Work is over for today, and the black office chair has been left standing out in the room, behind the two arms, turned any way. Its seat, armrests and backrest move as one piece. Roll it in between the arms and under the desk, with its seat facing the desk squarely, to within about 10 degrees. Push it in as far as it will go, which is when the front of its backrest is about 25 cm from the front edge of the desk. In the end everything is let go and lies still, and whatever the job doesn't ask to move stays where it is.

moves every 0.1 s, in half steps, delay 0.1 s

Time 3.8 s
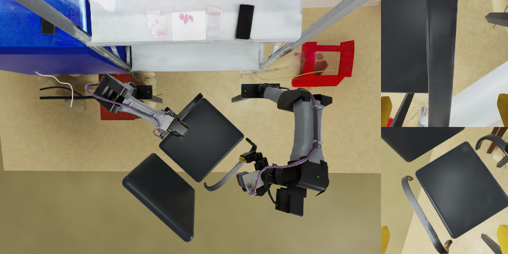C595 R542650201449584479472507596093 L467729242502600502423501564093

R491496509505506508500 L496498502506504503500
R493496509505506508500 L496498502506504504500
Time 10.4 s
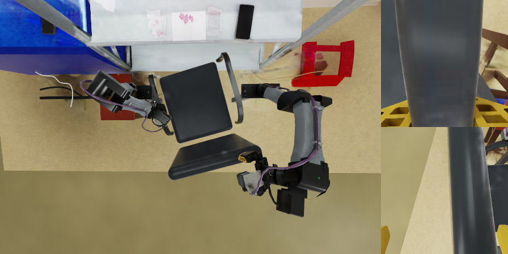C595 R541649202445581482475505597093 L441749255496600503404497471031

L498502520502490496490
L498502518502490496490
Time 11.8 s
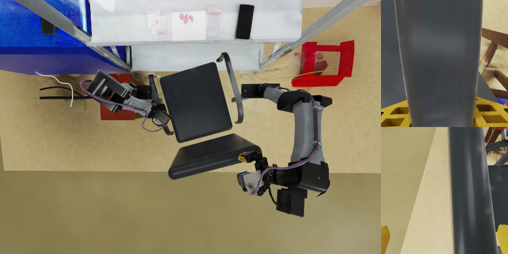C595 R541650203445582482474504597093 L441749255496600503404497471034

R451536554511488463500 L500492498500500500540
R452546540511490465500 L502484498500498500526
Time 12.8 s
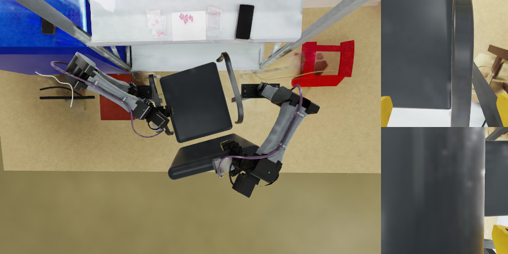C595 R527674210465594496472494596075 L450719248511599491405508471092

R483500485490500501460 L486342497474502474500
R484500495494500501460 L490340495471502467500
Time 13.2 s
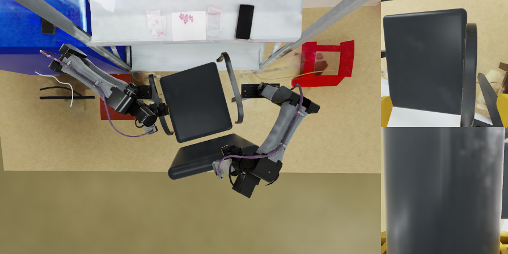C595 R527674208465594493471497596058 L450692247529593477407522470092

R485500493494500501490 L497334490460504450500
R485500493494500501490 L501330490458504446500
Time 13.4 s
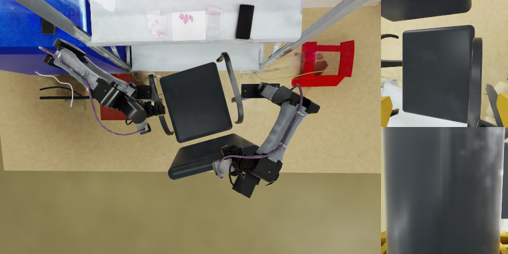C595 R527674208465594493471497596058 L450679247540586468410530468092

R484500495494500501490 L505328492459502444500
R484500495494500501490 L505326492457502444500
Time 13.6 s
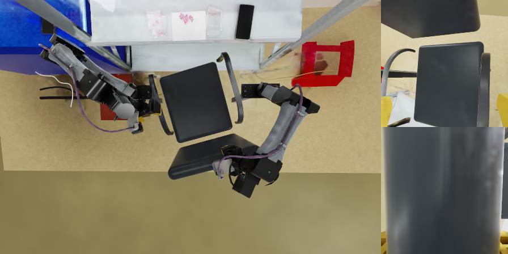C595 R527674208465594493471497596058 L450663246553574458415540465092

R484500495494500501490 L507338491460502446500
R485500493494500501490 L509346491460502448500
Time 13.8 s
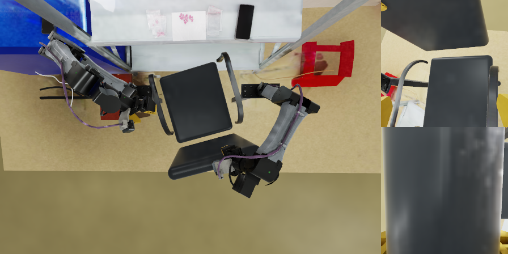C595 R527674208465594493471497596058 L449655247558567453419545462092

R485500493494500501490 L511378489468502457500
R485500493494500501490 L509398491473502462500
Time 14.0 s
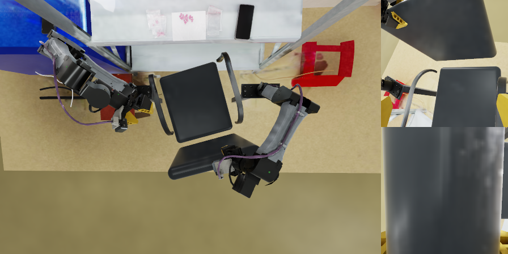C595 R527674208465594493471497596058 L449647247563558449423549459092

R485500493494500501490 L507420491478502470500
R485500493494500501490 L507432493480500474500
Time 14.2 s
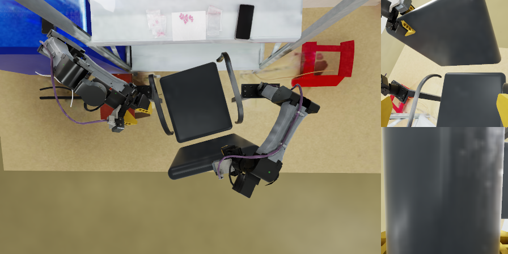C595 R527674208465594493471497596058 L449644247566554448425551458092

R485500493494500501490 L507440493482500476500
R484500495494500501490 L507446493484500479500
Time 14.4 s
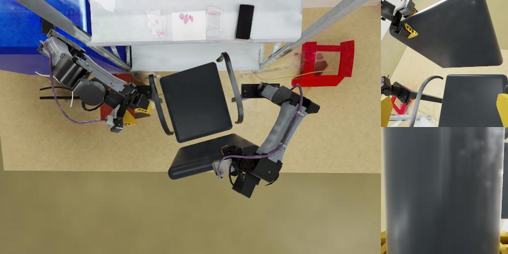C595 R527674208465594493471497596058 L449643247566553447425551458092

R485500493494500501490 L506446495484500479500
R485500493494500501490 L504446494484500479500
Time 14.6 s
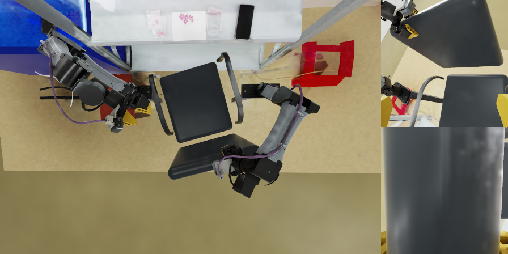C595 R527674208465594493471497596058 L449643247567553447426552458092

R485500493494500501490 L504446494482500478500
R485500493494500501490 L505446492482502478500
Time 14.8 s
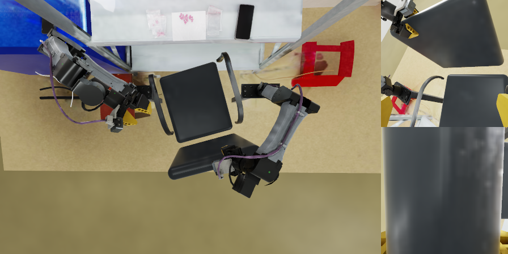C595 R527674208465594493471497596058 L449643247567553448426552458092

R485500493494500501490 L504448494482502478500
R485500493494500501490 L504448494484502481500
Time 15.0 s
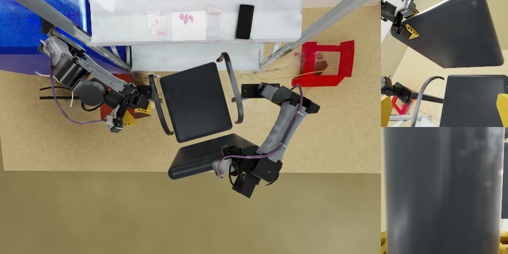C595 R527674208465594493471497596058 L449642247567552447426552458092

R484500495494500501490 L504450494484502481500
R484500495494500501490 L505450492484500481500
R485500493494500501490 L505450492484502481500
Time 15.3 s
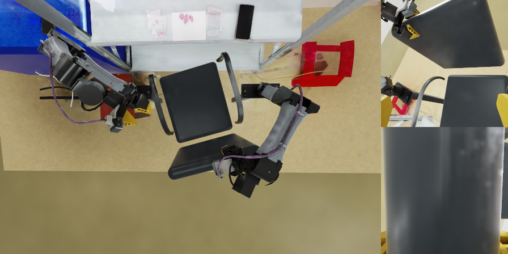C595 R527674208465594493471497596058 L449642247567552448426552458092

R485500493494500501490 L505450492484502481500
R484500495494500501490 L505450492484502481500
R485500493494500501490 L505450492484502481500
R485500493494500501490 L505450492484500481500
R485500493 L504450494484500481500
R485500493494500501490 L504450494484500481500
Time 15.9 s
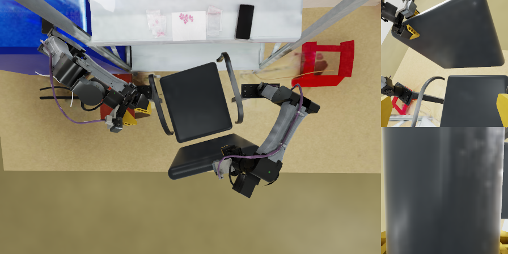C595 R527674208465594493471497596058 L449642247567552447426552458092

R484500495 L504450494484500481500
R485500493494500501490 L506450495484500481500
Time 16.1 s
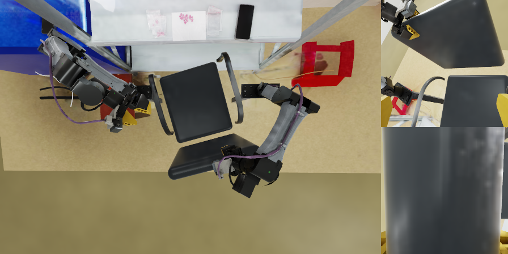C595 R527674208465594493471497596058 L449642247567552447426552458092

R485500493494500501490 L504450494484500481500
R485500493 L504450494484502481500
R484500495 L504450494484502481500
R485500493 L505450492484502481500
R477500512494508501490 L505450492484502481500
R469498532494518501490 L505450492484502481500
R457498559494526501490 L505450492484500481500
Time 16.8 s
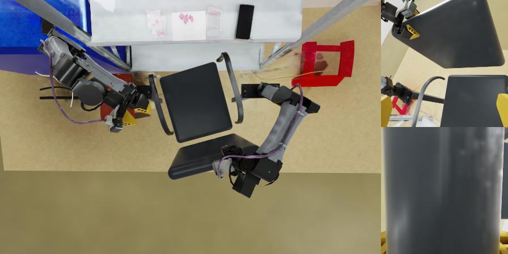C595 R527674208465593492471497596058 L449642247567552448426553458092

R445496584496534500490 L505450492484502481500
R445492586498536500490 L504450494484500481500
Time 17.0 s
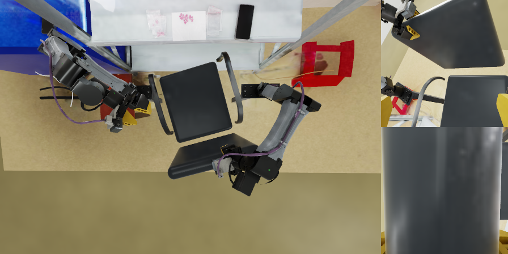C595 R526674210465593490472499596058 L449642247567552448426553458092

R437486601502542502490 L504450494484500481500
R436484613502548502490 L505450492484502481500
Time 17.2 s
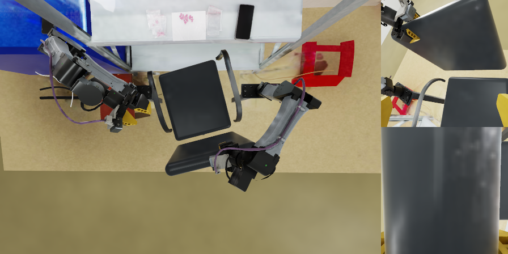C595 R522674214465593491475500597058 L449642247567552448426553458092

R441486625502550502490 L504450494484502481500
R459482607502544502490 L505450492483502483500
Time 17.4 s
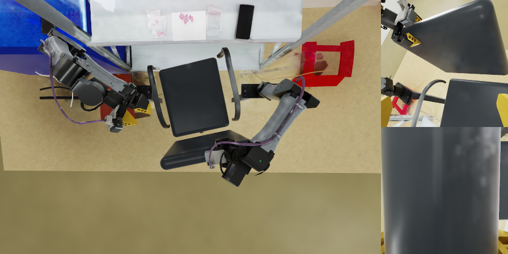C595 R519674218465593492479500598058 L449642247567552448426553458092

R460486611502542502490 L505450492484502481500
R458482613502538502490 L505450492484502481500
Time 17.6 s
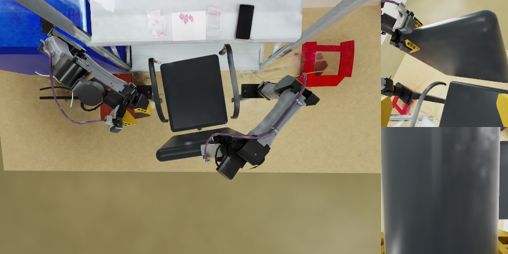C595 R515674224464593495485500599058 L449642247567552448426553458092

R467486600502532502490 L505450492484502481500
R469488604502528502490 L505450492484502481500
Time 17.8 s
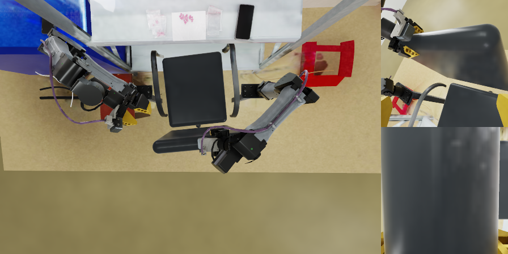C595 R512674232465593497492500600058 L449642247567552448426553458092

R471492610502524502490 L505450492484502481500
R478490594502518502490 L504454494483502483500
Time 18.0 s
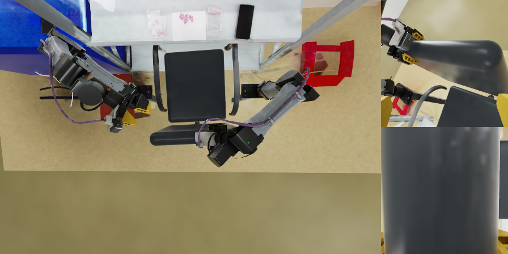C595 R510674236464593498495500600058 L449641247568551447427553457092

R485488601502512502490 L504462494487500487500
R489486605502506502490 L503472494491502491500
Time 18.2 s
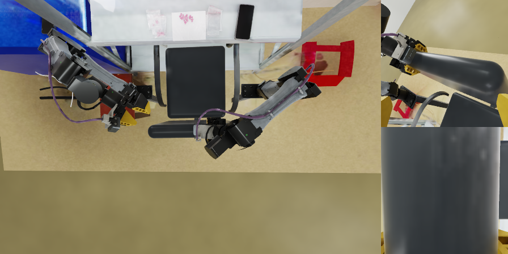C595 R509674242464593499498500600058 L449639247570547446429554456092

R496484590 L503480492493502493500
R500486592502498502490 L503482494493502493500
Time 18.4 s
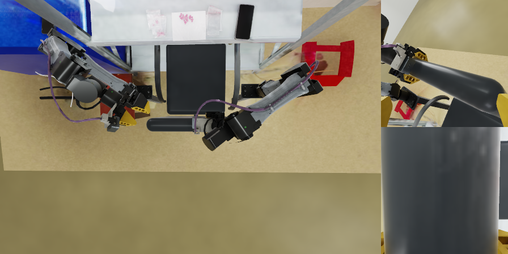C595 R508674249464593500500500600058 L449638247570546446429555455092

R502484597 L503482492493502493500
R507488587 L503484494495502494500
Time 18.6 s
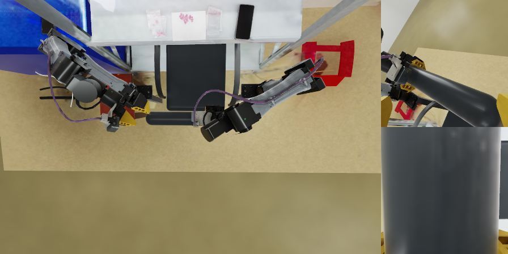C595 R507674255464593500500500600058 L450638247570546445429555455092

R506486593 L503486494494502496500
R506486597502502504490 L503486494494502496500
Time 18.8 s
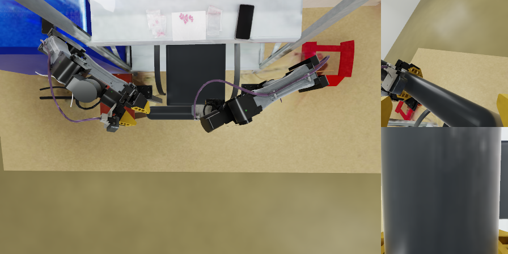C595 R507674261465594500499500600058 L450638247570545445430555455092

R507488579 L501486494494502496500
R507486583502506504490 L501486494494502496500
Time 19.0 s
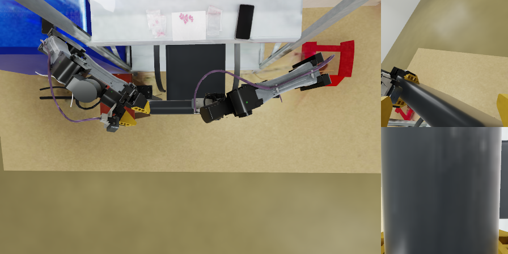C595 R507674268465594499498500600058 L450638247570545445430555455092

R507486581500508504490 L501486494494502496500
R506490569500508504490 L503486494494502496500
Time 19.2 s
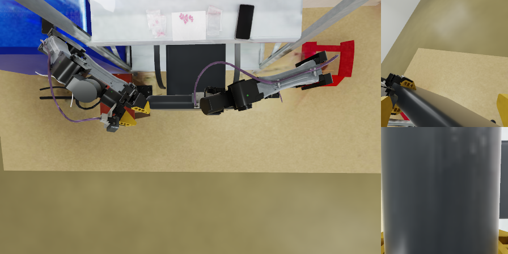C595 R507674273465594500499500600058 L450638247570545445430555455092

R506488567500508504490 L503486494494502496500
R507490561500508504490 L501488494494502496500
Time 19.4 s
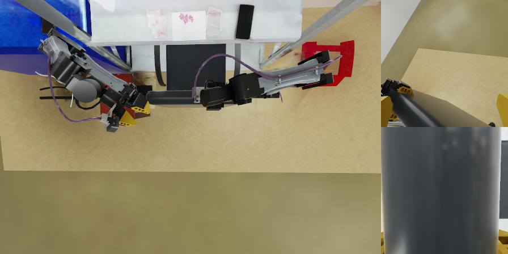C595 R507674277465594500499500600058 L450638247570545445430555455092

R508488553500508502490 L501488494496502496500
R507488541500508504490 L500490496
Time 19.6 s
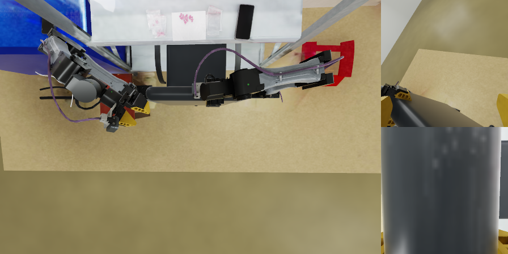C595 R507674281465594500500500600058 L450637246571545445430555455092

R507488537500508504490 L502490496
R507490541500508504490 L502490496
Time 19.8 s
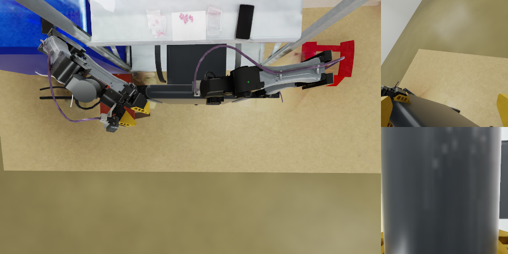C595 R507674282465594500500500600058 L450637246571544445430555455092

R506490545500508504490 L500490496
R506490551502510504490 L502490496
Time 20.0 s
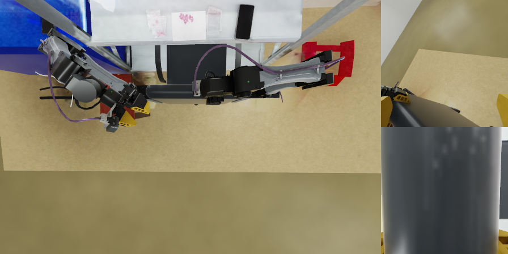C595 R507674282465594499500501600058 L450637246571544445430555455092

R506490551502510504490 L502490498
R503490554504512504490 L502490498
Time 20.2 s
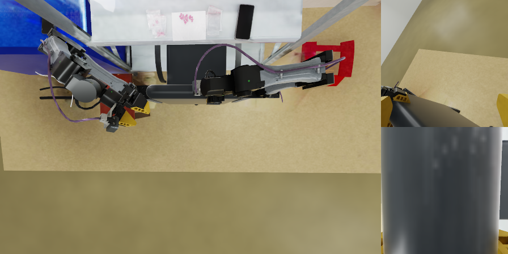C595 R508674282465594498498502600058 L450637246571544445430555455092

R501490560504514504490 L500490496
R501488562506516504490 L500490496
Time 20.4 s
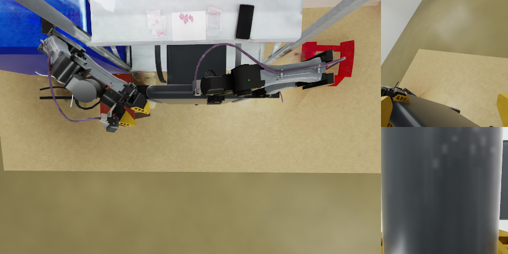C595 R508674282465594496497503600058 L450637246571544445430555455092

R501488562508516505490 L500490496
R501492562510518505490 L502490496
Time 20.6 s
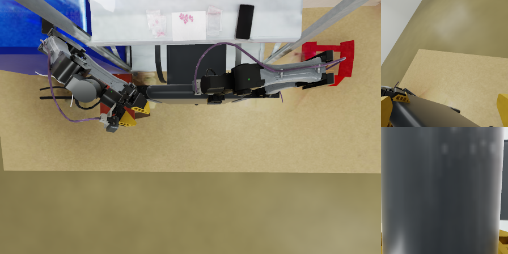C595 R508674282466594495497504600058 L450637246571544445430555455092

R501494562510518505490 L500490496
R499494562510518505490 L502490498
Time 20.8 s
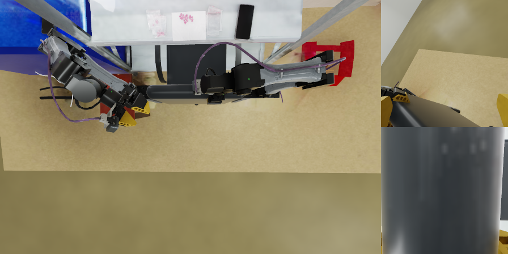C595 R508674282466594495497504600058 L450637246571544445430555455092

R500500500500500500490 L502490498
L502490496
R500500502 L500490496
R500498502 L500490496
L500490496
L500490496
L500490496
L502490498
L502490498
L502490496
L500490496
L500490496
L500490496
L500490496
L502490496
L502490496
L502490496
L502490496
L502490496
L502490496
L502490496
L502490496
L502490496
L502490496
L502490496
L502490496
L502490496
L502490496
L500490496
L502490498
R500496502500502500535 L502490498
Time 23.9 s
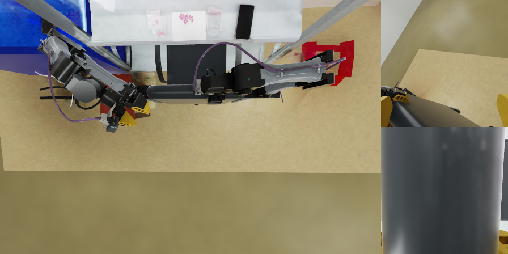C595 R508674282466594495497505600058 L450637246571544445430555455092

R502496502500502500535 L502490496
R506486504500502500530 L500490496
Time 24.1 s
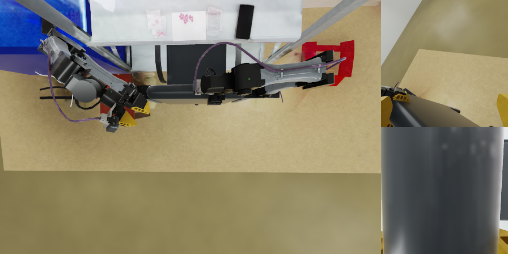C595 R508674282466594495497504600077 L450637246571544445430555455092

R510476501 L500490496
R522446500 L500490496
